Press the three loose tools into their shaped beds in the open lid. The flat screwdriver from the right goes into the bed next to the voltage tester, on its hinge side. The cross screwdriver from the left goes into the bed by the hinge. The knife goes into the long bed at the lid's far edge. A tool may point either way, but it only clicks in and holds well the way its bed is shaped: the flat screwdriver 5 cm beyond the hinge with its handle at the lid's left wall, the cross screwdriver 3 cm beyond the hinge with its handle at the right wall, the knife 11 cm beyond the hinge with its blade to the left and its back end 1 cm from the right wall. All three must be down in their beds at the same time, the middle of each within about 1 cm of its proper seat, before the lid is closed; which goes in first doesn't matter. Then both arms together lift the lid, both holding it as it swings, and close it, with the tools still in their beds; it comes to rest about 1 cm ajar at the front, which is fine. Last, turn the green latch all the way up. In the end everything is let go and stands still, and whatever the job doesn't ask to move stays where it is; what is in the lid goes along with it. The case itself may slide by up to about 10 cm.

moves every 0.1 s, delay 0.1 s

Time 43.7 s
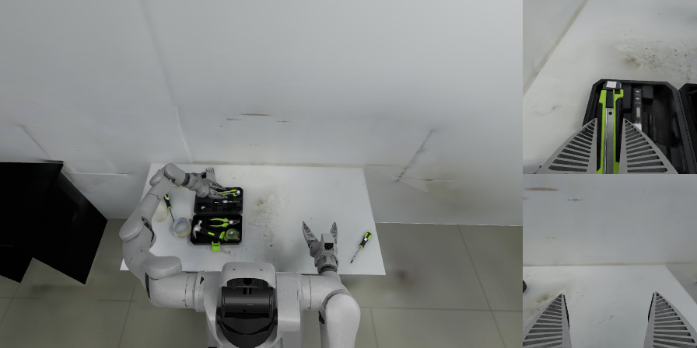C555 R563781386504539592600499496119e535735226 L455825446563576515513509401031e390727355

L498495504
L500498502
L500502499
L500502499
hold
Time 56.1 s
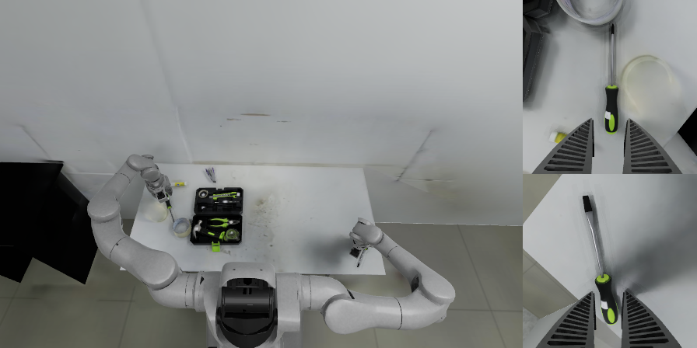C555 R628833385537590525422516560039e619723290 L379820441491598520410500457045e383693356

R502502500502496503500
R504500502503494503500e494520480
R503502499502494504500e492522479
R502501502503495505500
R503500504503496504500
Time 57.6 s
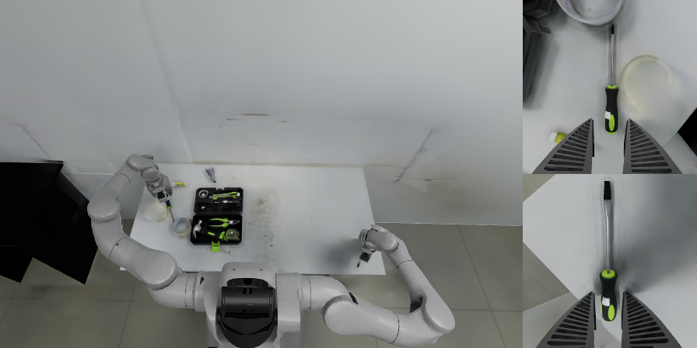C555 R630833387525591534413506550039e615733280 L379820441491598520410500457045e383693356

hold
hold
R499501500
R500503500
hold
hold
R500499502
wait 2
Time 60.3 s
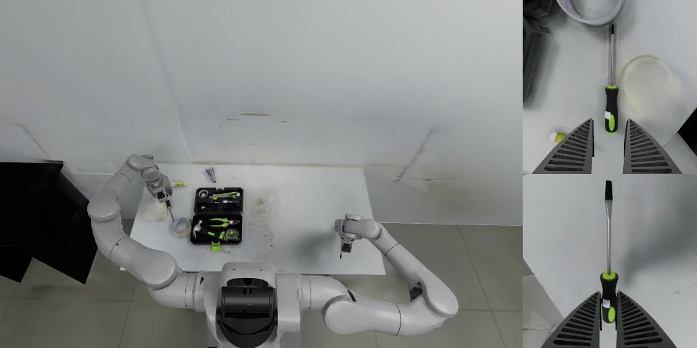C555 R593815395515590540402508518021e619725291 L379820441491598520410500457045e383693356

R462498509500488500490e502492522
R468493512501490500490
R473495510501492500490
R476495509501493500490
R478490514502493500490
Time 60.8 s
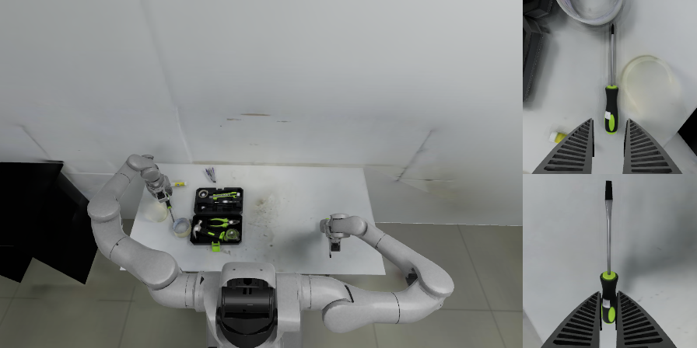C555 R579817396509591540400509503021e620722300 L379820441491598520410500457045e383693356

R479487517503493500490
R479486518503493500490e496516514
R478488516503492500490e491529513
R473488517503492500490
R468494513502490500490
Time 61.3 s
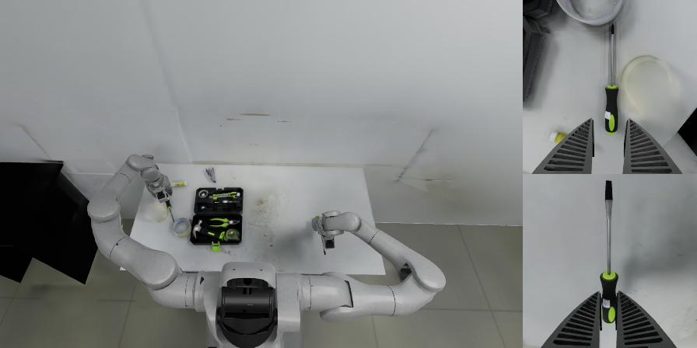C555 R569816399505591541401510490021e618730306 L379820441491598520410500457045e383693356

R463491516503488501490
R458492517502486500490
R453494515502484500490e478526532
R446491520502481500490
R444493519502480500490
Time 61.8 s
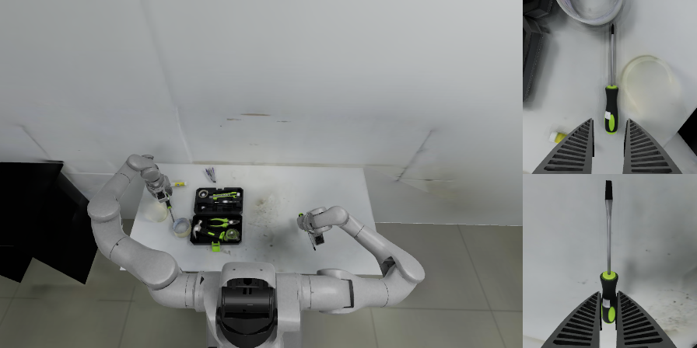C555 R550816403496591541406510468021e609743318 L379820441491598520410500457045e383693356

R440491521503479500490e473511543
R439493520502479500490e473504544
R441490522503479500490
R442490521503480500490
R444494514501481500490
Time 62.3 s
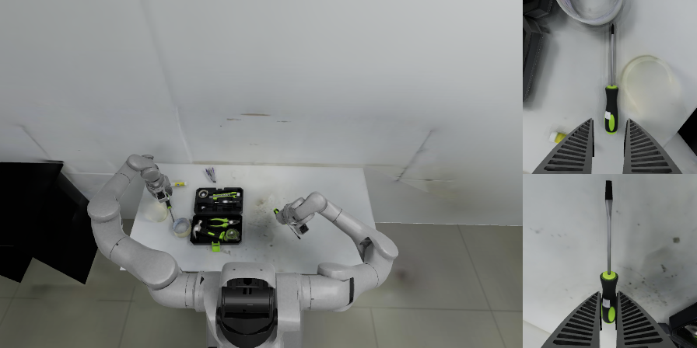C555 R519816411482590538425513435021e594749338 L379820441491598520410500457045e383693356

R447495512501482500490e475489536
R451494513502484500490e482482533
R455491516502485501490
R456491515502486501490
R458495509501487500490
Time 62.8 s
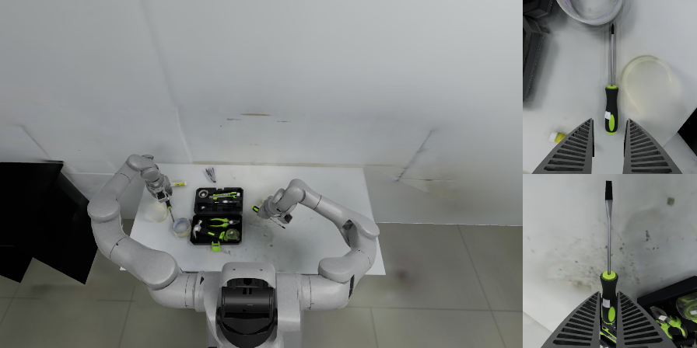C555 R497816417472590533446514417021e583744353 L379820441491598520410500457045e383693356

R457495509501487500490e481476527
R457495510501487500490e483470529
R454489518503487501490
R451489518503487501490
R446492514501486500490
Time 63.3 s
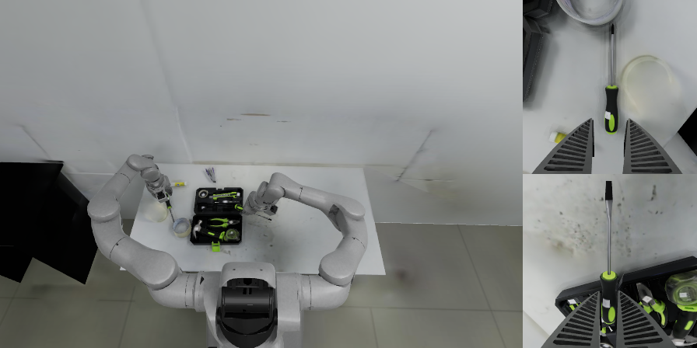C555 R478816420466590527465514408021e573735364 L379820441491598520410500457045e383693356

R444493513501486500490e462469524
R441492514502486501490e458470520
R440490517503487501490
R441493514502488501490
R443497510501489501490
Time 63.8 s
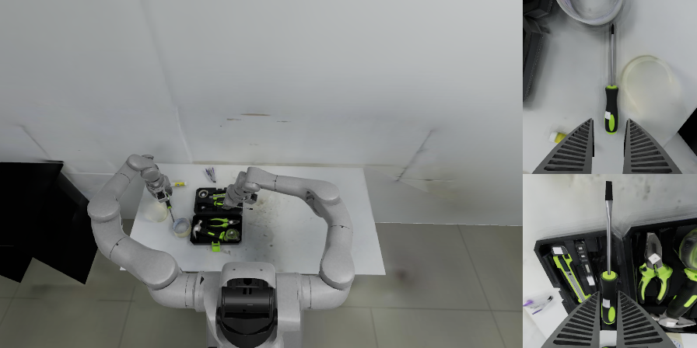C555 R450816427461590519488516402021e552725372 L379820441491598520410500457045e383693356

R449500509501492501490
R454502507501494500490
R466507503500496500490
R474508501
R486507498
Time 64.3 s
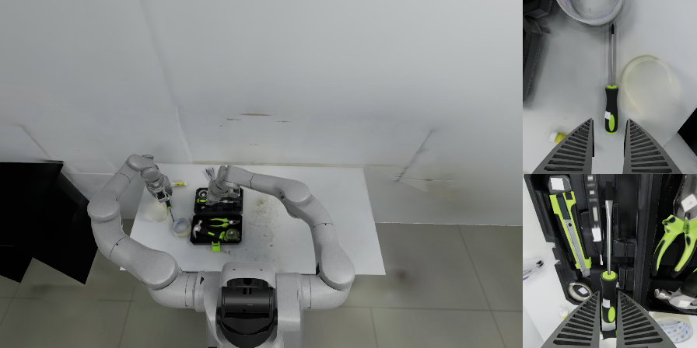C555 R433817432459590517497517401021e533723371 L379820441491598520410500457045e383693356

R493504496
R498502496
R499502497
R499502497
R500502498
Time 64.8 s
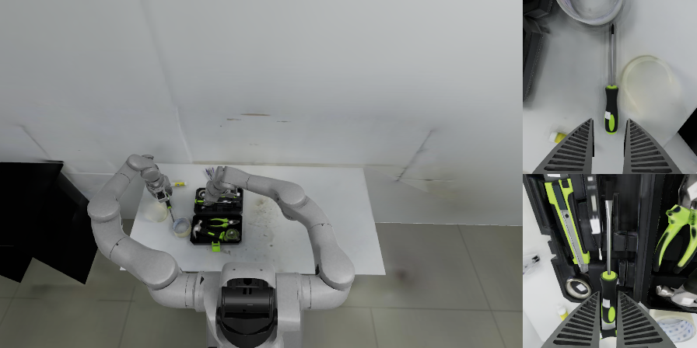C555 R431818432459590516497517401021e530724370 L379820441491598520410500457045e383693356

hold
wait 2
R499508499
R499517500500498501490
R498519499
R499516499
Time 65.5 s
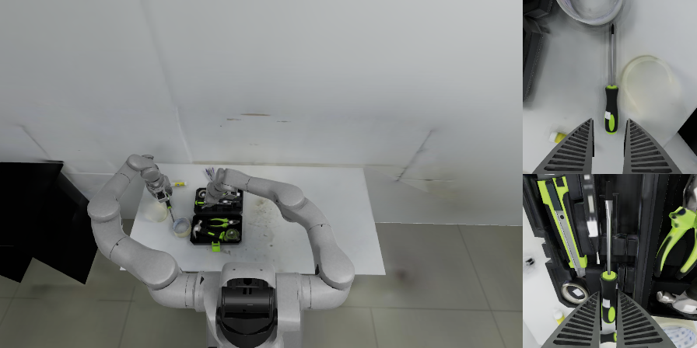C555 R431824432458590516499517401021e529726369 L379820441491598520410500457045e383693356

R498511498
R499509499
R499504499
hold
hold
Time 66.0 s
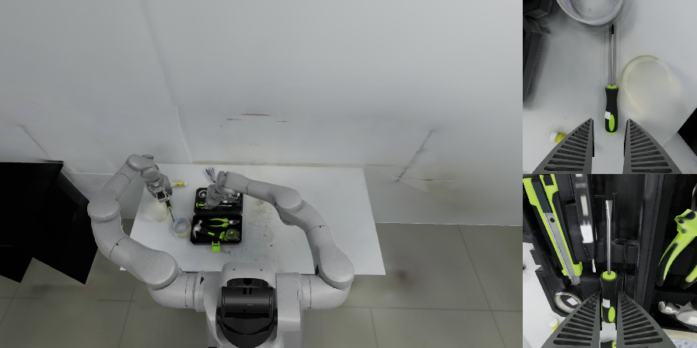C555 R431827431458589515499516401021e528729367 L379820441491598520410500457045e383693356

hold
hold
R499500500500499500517
R499500500500499500517
R500500500500500500516
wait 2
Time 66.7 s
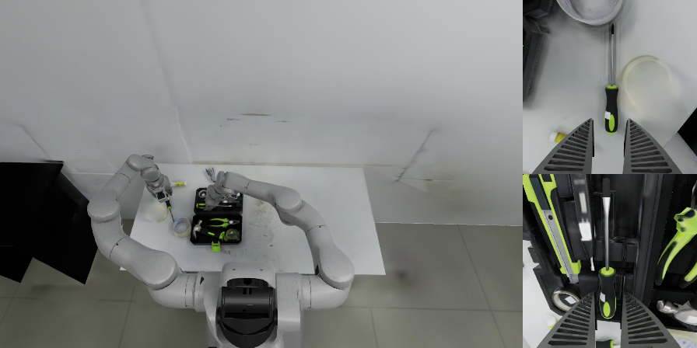C555 R430827431458589515500516401036e528729367 L379820441491598520410500457045e383693356

hold
hold
R500495502
R500491502
R500489501
R499489500
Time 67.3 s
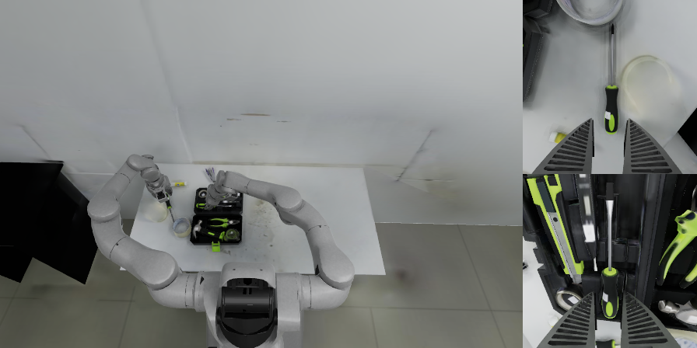C555 R431825432458590515500517401036e528728368 L379820441491598520410500457045e383693356

R499493500
R499495500
R498497498
R498497499
R498497499
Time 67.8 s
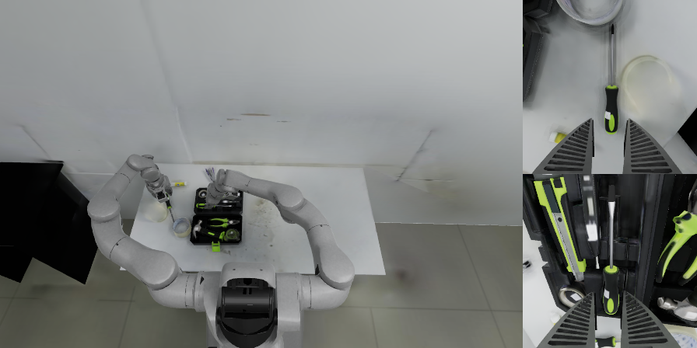C555 R432824432459590515500517401036e529727369 L379820441491598520410500457045e383693356

R498498499
R498499499
R499499500
hold
R499499500500500500464
R499500500500500500464
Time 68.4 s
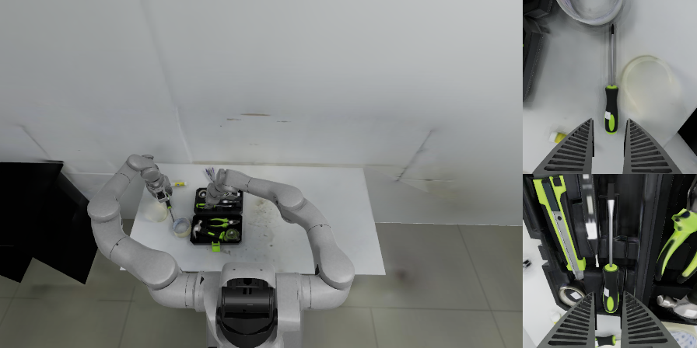C555 R431824432458590515499516401018e529727369 L379820441491598520410500457045e383693356

R499500499500500500483
hold
hold
hold
R500502501
